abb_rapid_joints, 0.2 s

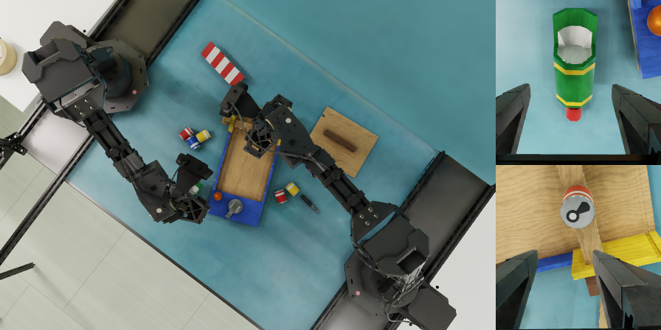R joints -14 29 -17 4 73 -21, 116 26 127, -4 10 -99, 100 9 -3, 38. L joints -23 17 11 7 65 -122, -138 93 81, 13 1 -99, 10 -99 0, 55. Camera -27 -23 1068, 5 3 -100, 59 -81 0
T_ROB_R: MoveAbsJ [-13.8,29.4,-16.6,4.1,73.1,-20.9], vmax, fine, tool0;
T_ROB_R: g_MoveTo 37.7;
T_ROB_L: MoveAbsJ [-23.4,16.8,11.4,6.8,64.9,-122.4], vmax, fine, tool0;
T_ROB_L: g_MoveTo 54.8;

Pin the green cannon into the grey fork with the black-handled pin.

T_ROB_R: MoveAbsJ [-12.5,20.7,-5.8,2.9,77.4,-15.1], vmax, fine, tool0;
T_ROB_R: g_MoveTo 33.6;
T_ROB_L: g_MoveTo 55.8;
